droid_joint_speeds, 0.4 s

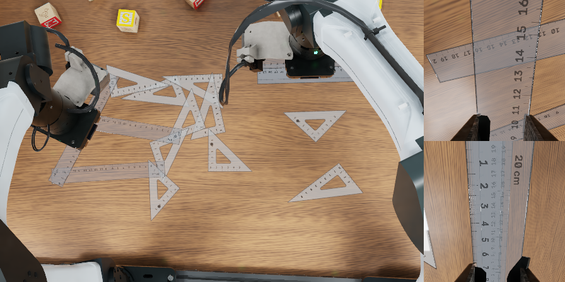R joints 28 123 102 -67 1 -64, 374 -53 88, 3 0 -100, 100 3 3, 27. L joints 13 95 60 -57 0 37, 258 310 67, -6 -1 -100, -39 -92 3, 27. Camera 139 2 851, 13 11 -99, 3 -99 -11

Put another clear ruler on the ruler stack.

[0.00, 0.05, -0.33, 0.39, 0.00, -0.02, 0.77, -0.77, 0.23, 0.23, -0.01, -0.02, -0.06, 0.77]
